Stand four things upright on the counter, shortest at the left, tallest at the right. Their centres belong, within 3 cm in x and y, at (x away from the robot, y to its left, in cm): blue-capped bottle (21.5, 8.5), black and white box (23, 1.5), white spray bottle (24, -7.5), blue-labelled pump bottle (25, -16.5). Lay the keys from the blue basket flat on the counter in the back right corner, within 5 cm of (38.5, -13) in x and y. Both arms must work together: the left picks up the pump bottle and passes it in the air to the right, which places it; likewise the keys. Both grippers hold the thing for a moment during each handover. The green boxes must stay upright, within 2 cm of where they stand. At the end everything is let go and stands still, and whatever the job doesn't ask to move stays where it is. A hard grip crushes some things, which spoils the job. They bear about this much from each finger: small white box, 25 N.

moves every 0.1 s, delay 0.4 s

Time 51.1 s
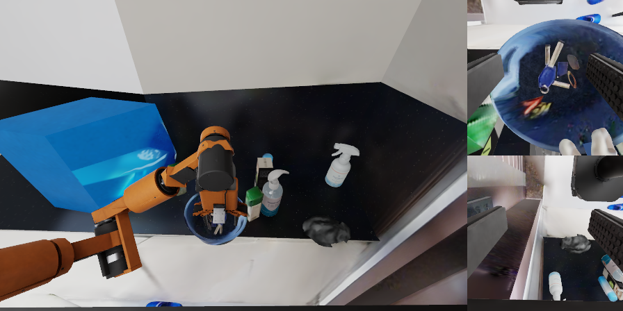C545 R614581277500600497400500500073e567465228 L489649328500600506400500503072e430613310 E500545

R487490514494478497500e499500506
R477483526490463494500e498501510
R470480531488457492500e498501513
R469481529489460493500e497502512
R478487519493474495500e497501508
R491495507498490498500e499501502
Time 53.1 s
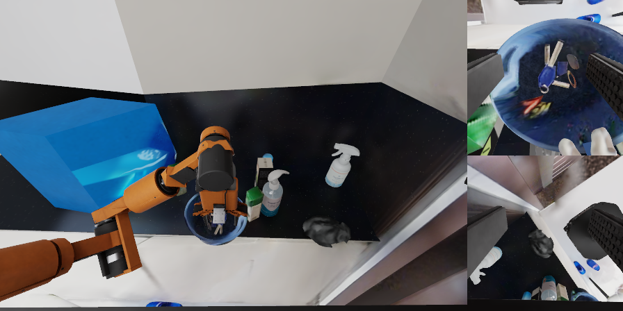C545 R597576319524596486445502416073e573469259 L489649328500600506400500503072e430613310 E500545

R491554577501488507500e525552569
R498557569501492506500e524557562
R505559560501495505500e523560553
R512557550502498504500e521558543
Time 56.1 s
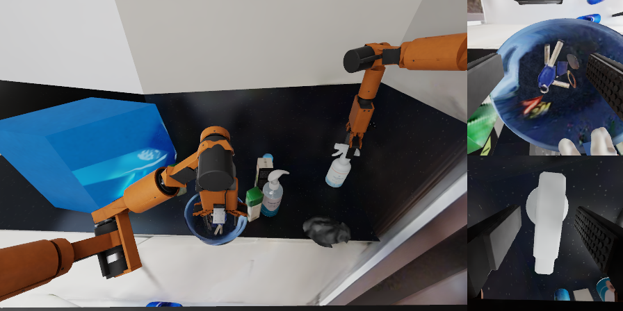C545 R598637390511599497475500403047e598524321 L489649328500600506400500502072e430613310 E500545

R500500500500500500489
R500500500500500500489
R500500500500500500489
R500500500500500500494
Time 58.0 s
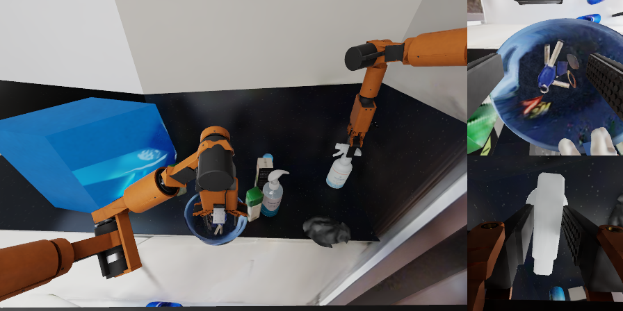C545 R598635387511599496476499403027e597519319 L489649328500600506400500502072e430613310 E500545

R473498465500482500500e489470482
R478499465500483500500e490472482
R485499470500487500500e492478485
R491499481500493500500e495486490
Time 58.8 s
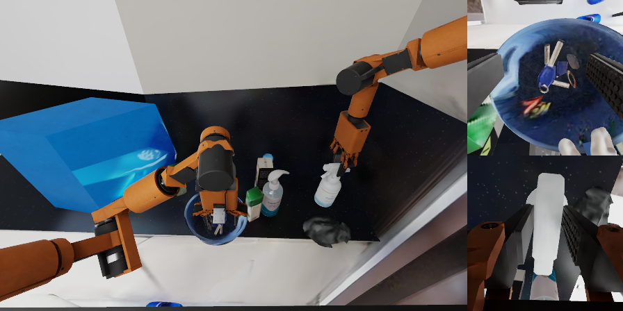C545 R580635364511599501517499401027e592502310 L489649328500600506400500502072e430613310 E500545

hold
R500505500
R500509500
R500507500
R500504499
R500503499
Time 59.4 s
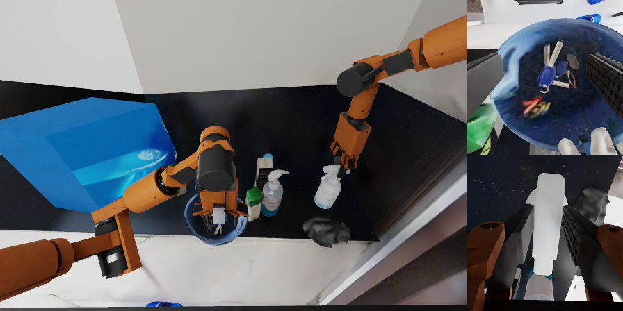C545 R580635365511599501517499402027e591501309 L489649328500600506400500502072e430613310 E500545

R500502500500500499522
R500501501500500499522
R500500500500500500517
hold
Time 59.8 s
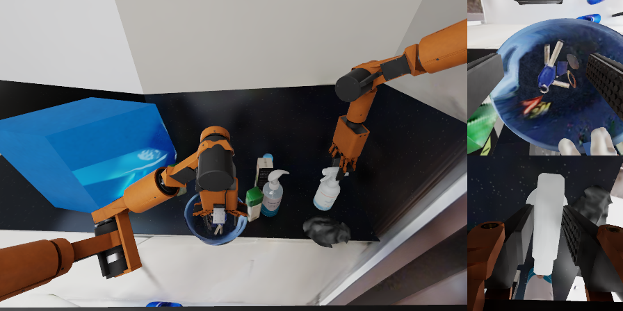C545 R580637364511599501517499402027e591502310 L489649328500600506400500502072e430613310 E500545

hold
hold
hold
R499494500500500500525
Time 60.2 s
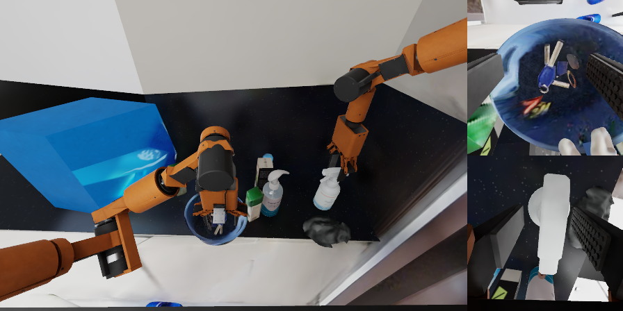C545 R579637365512599502518500402047e590502310 L489649328500600506400500502072e430613310 E500545

R498488500500500500525
R498486500500500500518
R498485500500500500505
R498486499
R499489499
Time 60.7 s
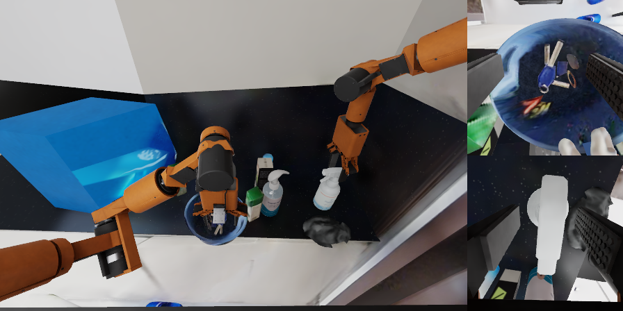C545 R580635365513599501518499402067e590501309 L489649328500600506400500502072e430613310 E500545

R499495500
hold
hold
hold
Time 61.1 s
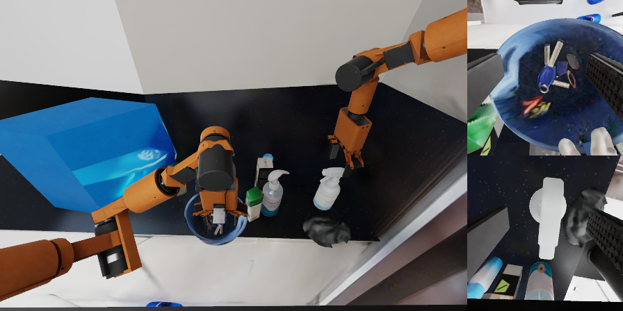C545 R579630365513599502518499402071e590499307 L489649328500600506400500502072e430613310 E500545

L498516501e492509496
L492545500501499500500e479525488
L489551498e476528485
L493526498e487514492
L498506499
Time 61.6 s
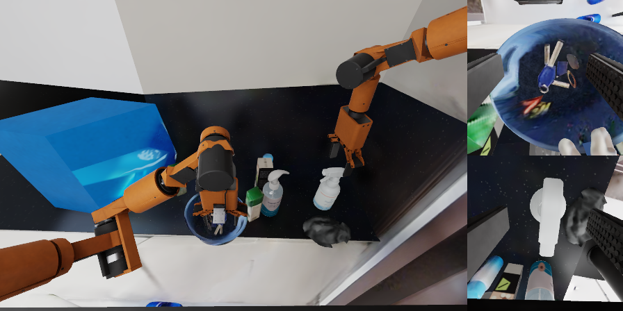C545 R579630365513599502518499402071e590498307 L489650329500600507400500503072e429615309 E500545

hold
hold
hold
L501500500500500500494
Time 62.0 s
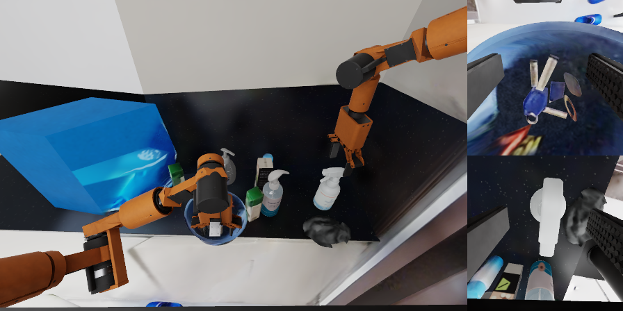C545 R579630365513599502518499402071e590498307 L486664328499600507400499501072e423621306 E500545

L500500500500500500494
L500500500500500500489
L500500500500500500489
L500499500500500500489
L500500500500500500489
L500500500500500500489
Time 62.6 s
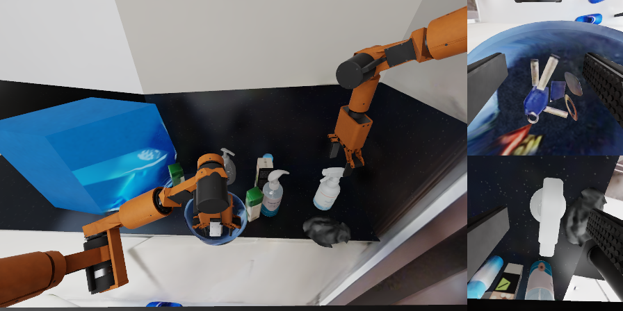C545 R579630365513599502518499402071e590498307 L486664328499600507400499501064e423621306 E500545

L500500500500500500489
L500500500500500500489
L500500500500500500489
L500499500500500500489
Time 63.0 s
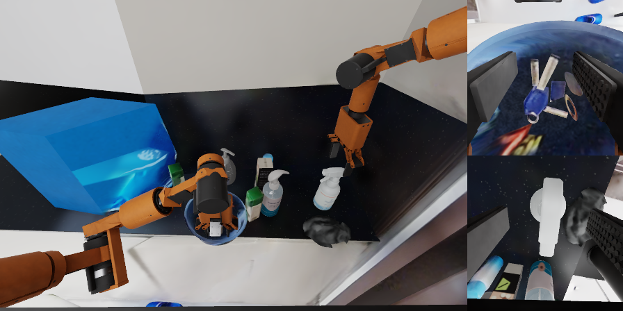C545 R579630365513599502518499402071e590498307 L486664328499600507400499501046e423621306 E500545

L500500500500500500489
L500500500500500500489
L500500500500500500489
L500500500500500500489
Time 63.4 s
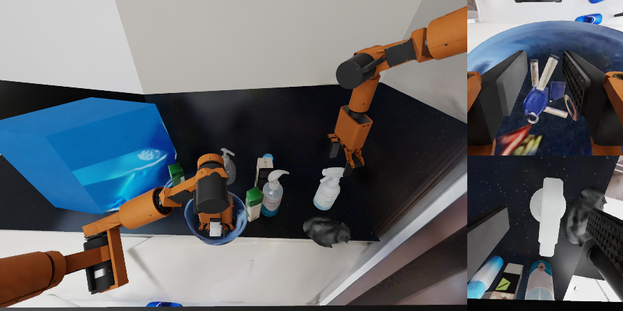C545 R579630365513599502518499402071e590498307 L486664328499600507400499501030e423621306 E500545

L500500500500500500494
L500500500500500500494
L500497500500500500494
L500495500500500500504
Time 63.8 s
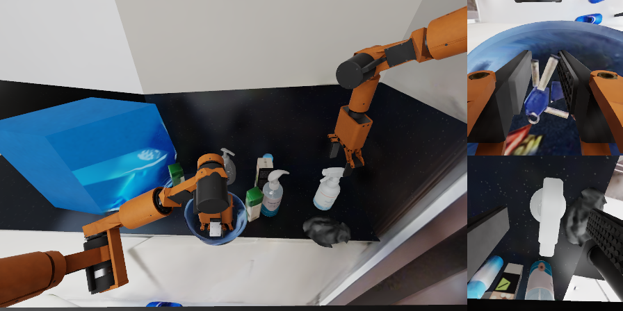C545 R579630365513599502518499402071e590498307 L486664328499600507400499501024e423621306 E500545

L504492499
L507489498e515501495
L508488498e518500494
L509489497
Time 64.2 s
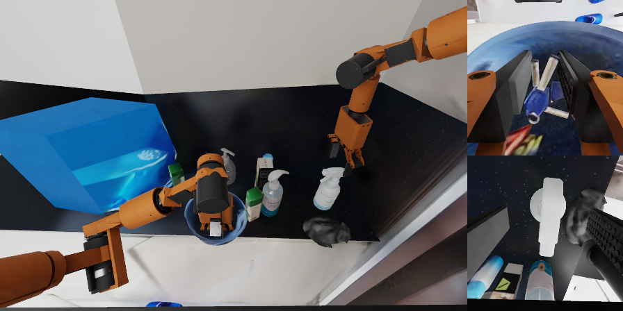C545 R579630365513599502518499402071e590498307 L486663328500600507400500502024e425621306 E500545

L509488498
L509488498
L508489498
L505493499
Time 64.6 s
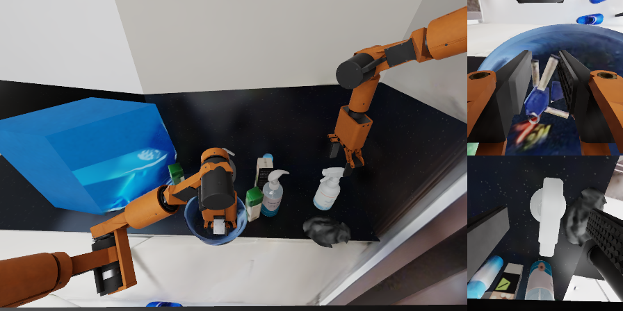C545 R579630365513599502518499402071e590498307 L490658327500600507400500502024e429620305 E500545

L501498500
hold
hold
L501497500500502500500e500498501
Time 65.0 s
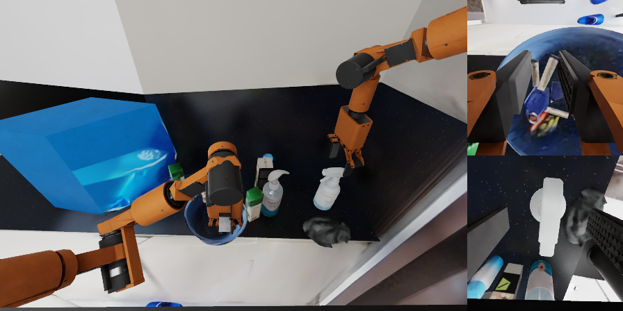C545 R579630365513599502518499402071e590498307 L493654327500600507400500502024e433618305 E500545

L503491501501508499500e500494505
L505484503501516499500e499489509
L507477504502523499500e499483513
L508471503503528499500e498479516
L507468501504531499500e498476517
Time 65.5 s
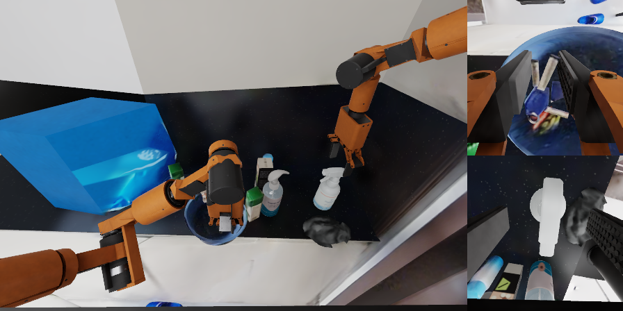C545 R579630365513599502518499402071e590498307 L493652327501600508400500507024e433616307 E500545

L507468500505532499500e497475516
L506469499505531500500e498474515
L504471498504529501500e499475514
L504475497504525501500e499478511
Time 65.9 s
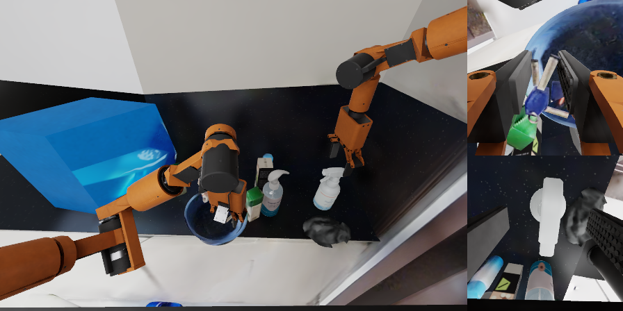C545 R579630365513599502518499402071e590498307 L496641327506599510412500547024e433608312 E500545

L503481498504518501500e499483508
L501489499502510501500e499490505
L500496500501504500500e499496502
hold
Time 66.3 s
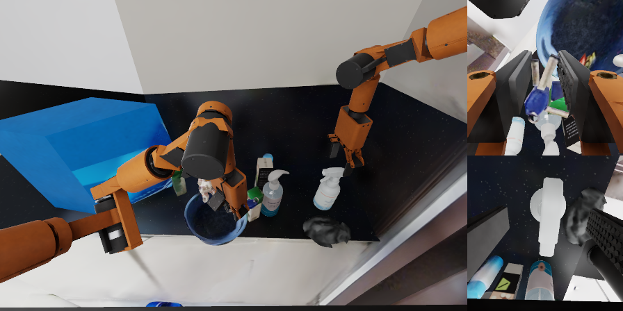C545 R579630365513599502518499402071e590498307 L498629326510599513440496580024e433599318 E500545

hold
hold
hold
L501501511500501500500e495497503
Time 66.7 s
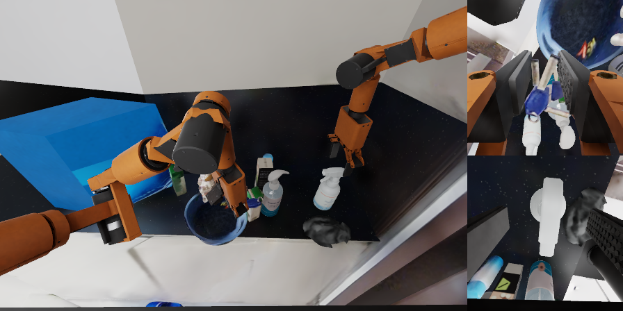C545 R579630365513599502518499402071e590498307 L499626326511598514448494585024e432595320 E500545

L502503538501504498500e483490509
L500503561502505496500e473486513
L497501555503503497500e478487510
L498500526e490493504
L500500505
hold
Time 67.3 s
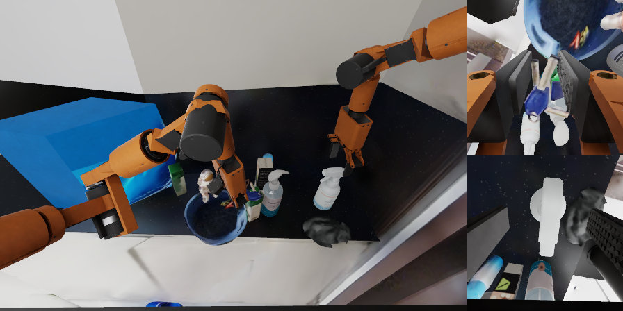C545 R579630365513599502518499402071e590498307 L499628340514598514454494588024e428593322 E500545

hold
hold
R480496502500495502500e495500500
R429489502500485507500e482501500
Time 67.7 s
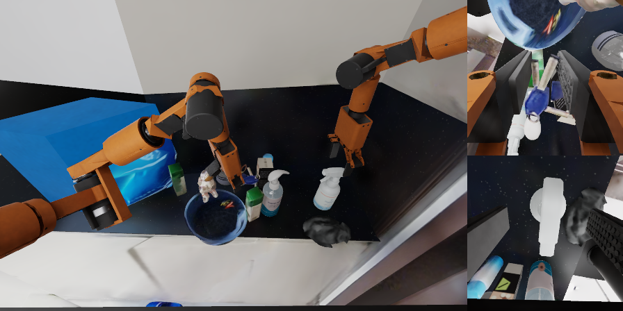C545 R579630365513599502518499402071e588499307 L498628347515598516453493588024e423591324 E500545

R376479495499475512500e467504500
R352472481498470515500e458506499
R366472470498473514500e461506498
R412480474498482510500e474504498
R466492488499493504500e489502499
R494498498
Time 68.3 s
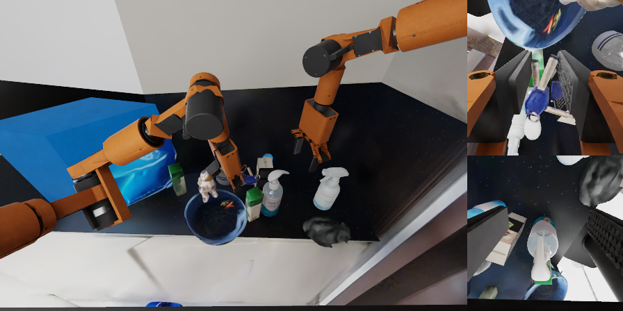C545 R534622362496600502549503413071e580500307 L498628347515598516453493588024e423591324 E500545

hold
hold
hold
R497513500e496508505
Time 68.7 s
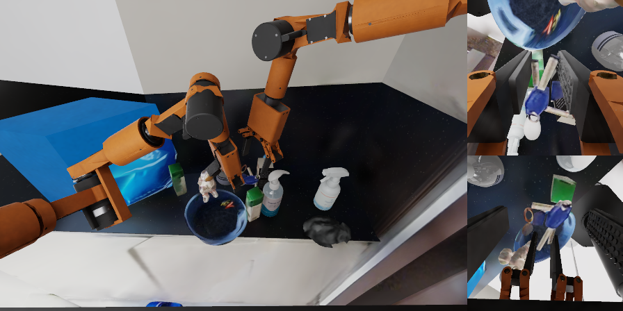C545 R511616355486599498561507421071e571502307 L498628347515598516453493588024e423591324 E500545

R493538499498500500500e491522514
R492543498497500500500e489526516
R496523497e494514509
R499505499
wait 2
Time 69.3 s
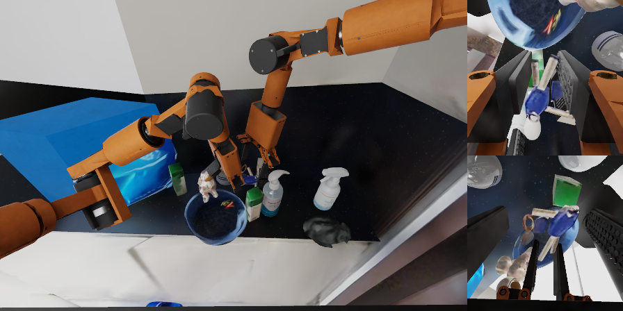C545 R510628355487599496561505421071e570505309 L498628347515598516453493588024e423591324 E500545

hold
R500500500500500500495
R500500500500500500495
R500500500500500500495
R500500500500500500491
R500500500500500500491
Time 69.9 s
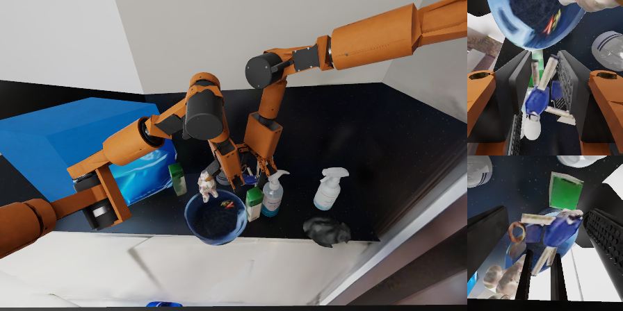C545 R510629354487599495561504421071e569508311 L498628347515598516453493588024e423591324 E500545

R500500500500500500491
R500500500500500500491
R500500500500500500495
R500500500500500500495
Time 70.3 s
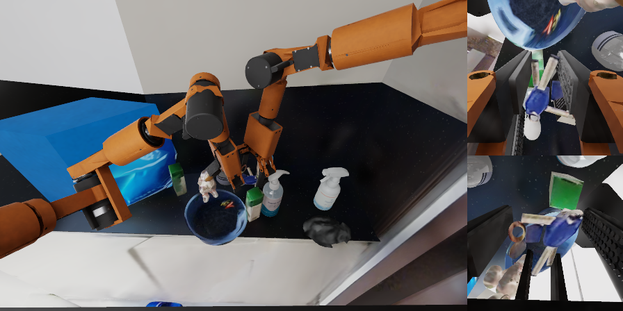C545 R510629354487599496561504421059e569508311 L498628347515598516453493588024e423591324 E500545

R500500500500500500495
R500500500500500500505
hold
hold
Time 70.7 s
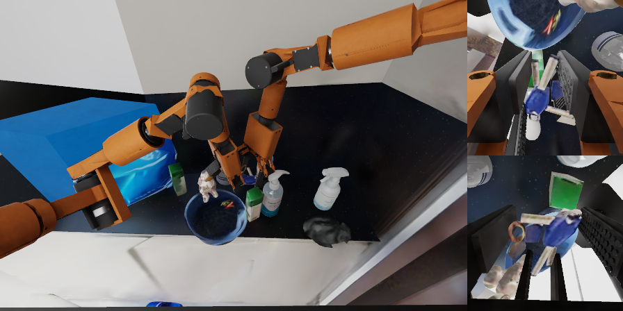C545 R510629354487599496561504421058e569508311 L498628347515598516453493588024e423591324 E500545

L500500500500500500524
L500500500500500500524
L500499500500500500519
L500500500500500500505
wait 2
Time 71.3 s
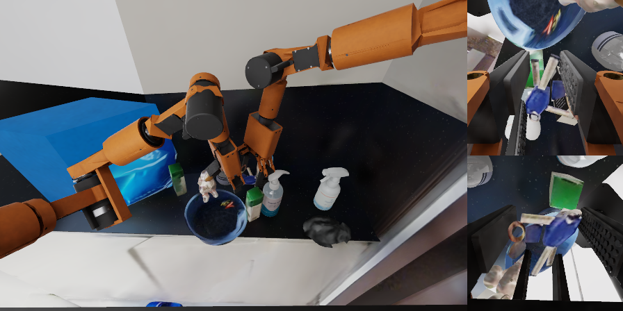C545 R509629355487599496561505421058e569508311 L498628347515598516453493588043e423591324 E500545

hold
L499494499500500500510
L498488498500500500510
L498485499500500500507
L498486498
L498486498
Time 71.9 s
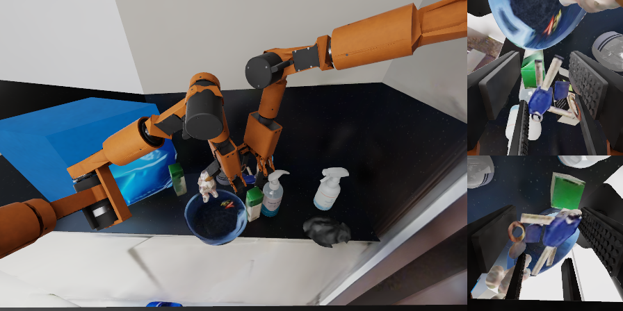C545 R510629355487599496561505421058e569508311 L498627347515598516453493588048e423590324 E500545

L498487498e499487504
L499492499e498491503
L501497499
hold
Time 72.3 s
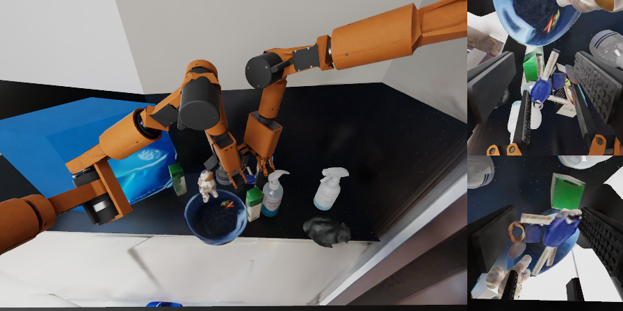C545 R510629355487599496561505421058e569508311 L498621346516597516454493588055e424587325 E500545

hold
R515490506500507499500e508492497
R552465518498523499500e528474488
R588437525497540500500e550456475
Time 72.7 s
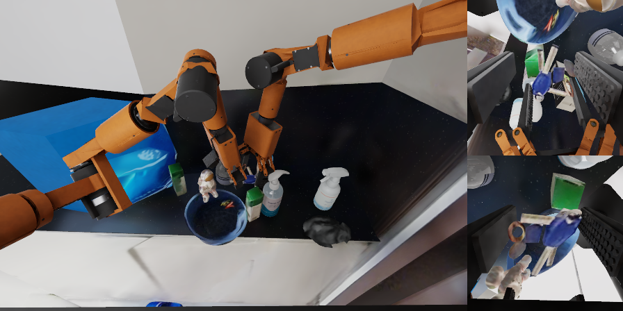C545 R510629355487599496561505421058e571506310 L498619346516597516454493588055e424584326 E500545

R601422520496549503500e562449463
R586427507496545507500e558457460
R555451499497529506500e539473470
R522479499499511503500e516490487
R503495500
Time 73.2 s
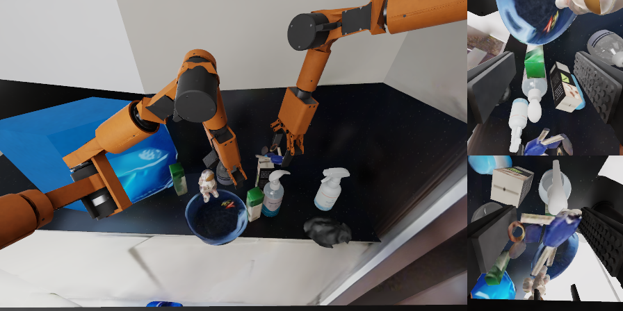C545 R540607363485599499513501401058e584495303 L498619346516597516454493588055e424584326 E500545

hold
hold
hold
hold
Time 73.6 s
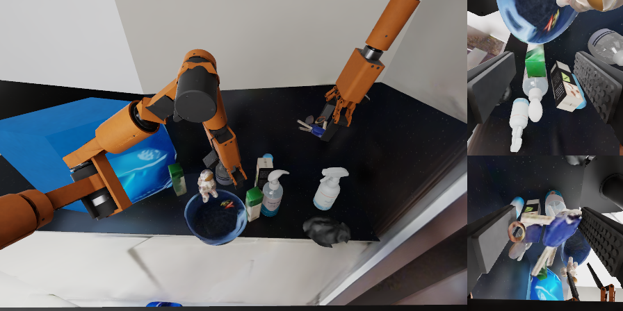C545 R555594363480598501488499401058e596486294 L498619346516597516454493588055e424584326 E500545

R502508506499504500500e499504506
R508531519498513502500e499515518
R518562534498524503500e499529532
R531588544498533502500e499543542
R545605545498537501500e498555547
R556611539500538499500e497562545
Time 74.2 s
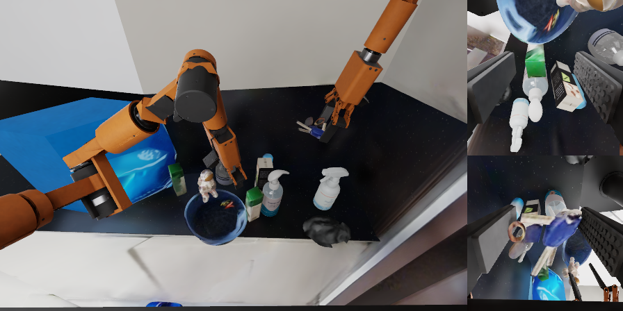C545 R556599366479598502479497402058e596491298 L498619346516597516454493588055e424584326 E500545

R562608529501536496500e497563538
R561594519502530495500e497560530
R550573510503522496500e497548521
R531543504502513497500e498530512
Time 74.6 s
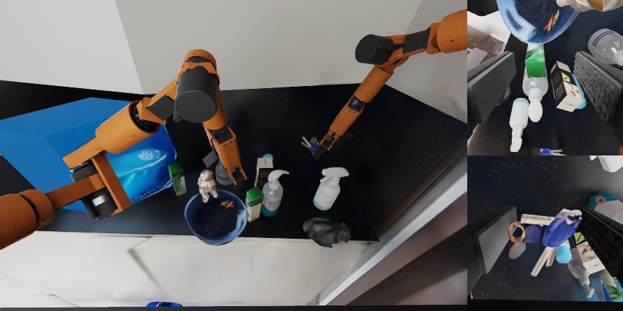C545 R577646387482597514426496432058e595513316 L498619346516597516454493588055e424584326 E500545

R512518499500504499500e499513505
R502503501
hold
hold
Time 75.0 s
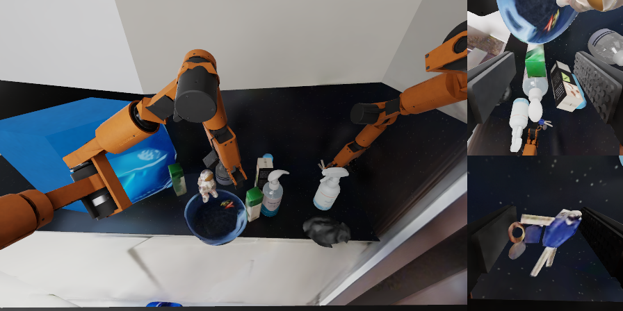C545 R594672389492598519410501456058e595529324 L498619346516597516454493588055e424584326 E500545

hold
hold
R501504501
R501508501500500499500
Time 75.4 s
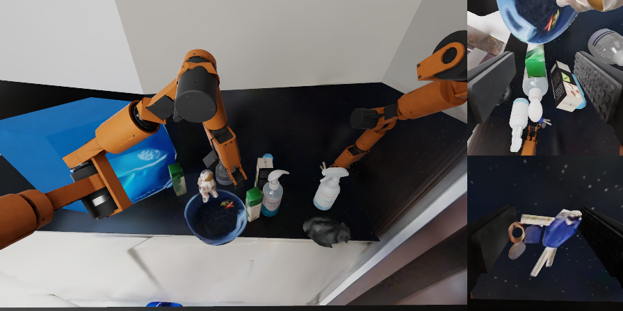C545 R595673390491598520411501455058e594531325 L498619346516597516454493588055e424584326 E500545

R501505501
R500504500
R500504500
R500502500500500499514
R500500500499500499514
R500500500500500500512
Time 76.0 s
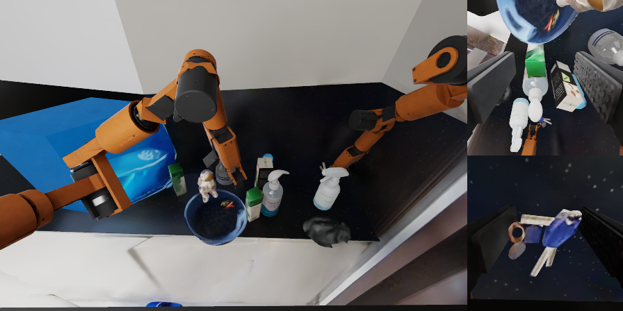C545 R595674391492598520411502455058e594532325 L498619346516597516454493588055e424584326 E500545

hold
hold
hold
hold
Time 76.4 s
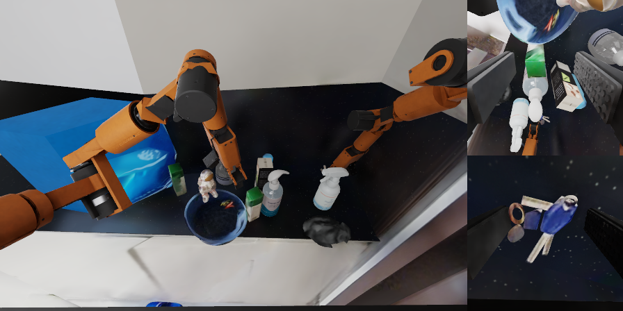C545 R595674392493598520410503456070e593533326 L498619346516597516454493588055e424584326 E500545

R500494499500500500495
R501488498500500500495
R501486497500500500495
R501485497500500500491
R501486497500500500491
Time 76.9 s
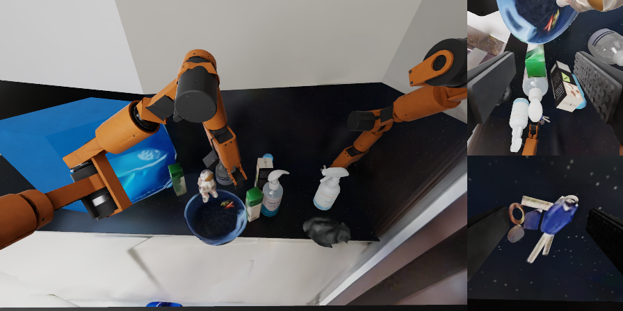C545 R595675391493598520410503456070e593532325 L498619346516597516454493588055e424584326 E500545

R501488498500500500491
R500494499500500500491
R500498500500500500492
R500500500500500500494
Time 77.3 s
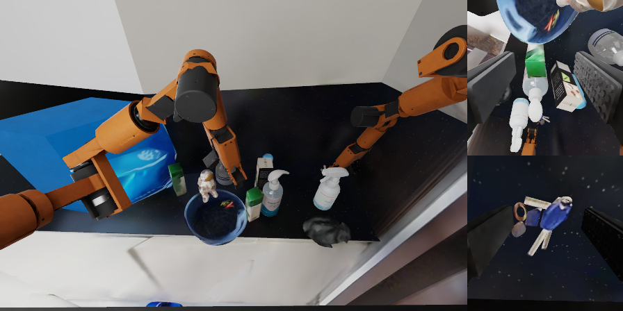C545 R595669390493598520411503455058e593528324 L498619346516597516454493588055e424584326 E500545

hold
hold
L502502502500500499500e499503499
L507509504501499496500e498512497
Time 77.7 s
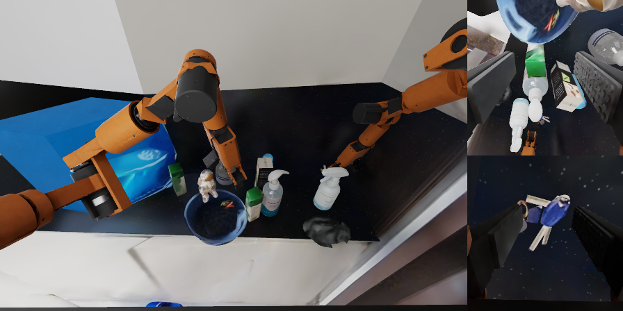C545 R595667389493598520411503455048e593526323 L498619346516597516454493588055e424585325 E500545

L515517507503498492500e495524493
L522523509504498489500e494535488
L526526511505497486500e492544483
L527527511507496483500e490551477
L527525509508496482500e489554471
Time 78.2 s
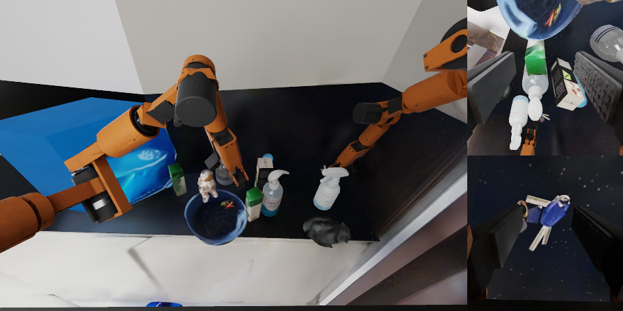C545 R595667389493598520411503455048e593526323 L501622347521596519452494588055e423591323 E500545

L525521507509497482500e489554466
L522515504509497482500e489553461
L517510501509496483500e489550458
L512505499510496484500e490545456
